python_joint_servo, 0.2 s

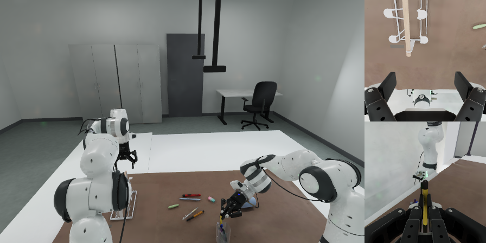R joints 10 5 2 -134 65 88 -144, 309 -82 163, -58 79 -23, 80 59 1, 9. L joints -4 -2 3 -93 -2 84 0, 513 436 337, -15 -3 -99, 5 -100 3, 88. Camera -411 180 976, 93 -7 -36, -7 -100 0
right.servo_j([0.174, 0.081, 0.033, -2.343, 1.138, 1.535, -2.520])
right.gripper.move(0.009)
left.servo_j([-0.063, -0.040, 0.044, -1.618, -0.041, 1.468, -0.002])
left.gripper.move(0.088)

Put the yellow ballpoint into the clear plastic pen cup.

right.servo_j([0.180, 0.123, 0.040, -2.342, 1.133, 1.560, -2.582])
right.gripper.move(0.000)
